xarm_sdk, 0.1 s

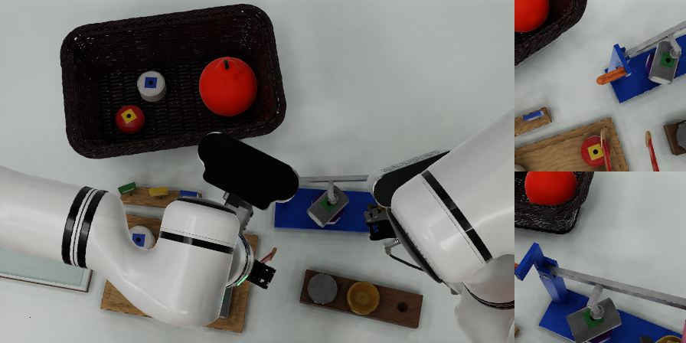R 326 -121 109, 46 17 -87, 36 -93 0, 28. L 246 63 162, 15 -8 -98, -45 -89 0, 46. Camera 93 41 1025, 29 0 -96, 1 -100 0
right.set_servo_cartesian([325.8, -120.6, 109.2, 179.7, -29.1, 21.0])
right.set_gripper_position(383)
left.set_servo_cartesian([245.5, 63.4, 161.8, -180.0, -10.0, -27.0])
left.set_gripper_position(631)

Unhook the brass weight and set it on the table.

right.set_servo_cartesian([330.2, -106.3, 142.5, 179.7, -29.8, 21.4])
right.set_gripper_position(0)
left.set_servo_cartesian([245.5, 63.3, 161.8, -180.1, -10.0, -27.0])
left.set_gripper_position(611)
